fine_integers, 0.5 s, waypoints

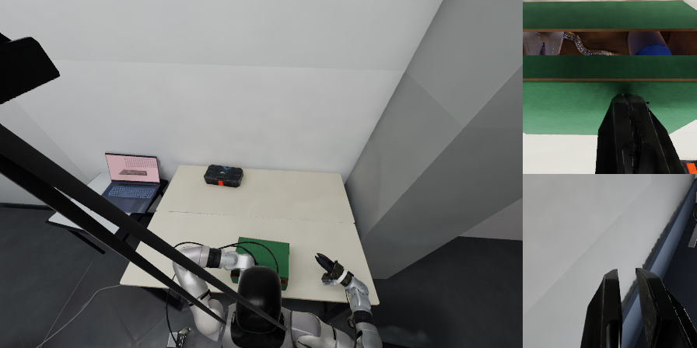R 244 -233 219, 60 78 17, -79 54 29, 14. L 203 45 169, 22 -2 -98, 8 100 -1, 0. Camera -79 -15 1034, 69 4 -72, 5 -100 0
24403,-23266,21930,-4542,14078,9987,1361,20311,4494,16865,1152,29156,-205,0

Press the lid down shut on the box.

24417,-23259,21931,-4539,14086,9980,1387,19479,4637,13188,1275,29999,-164,0
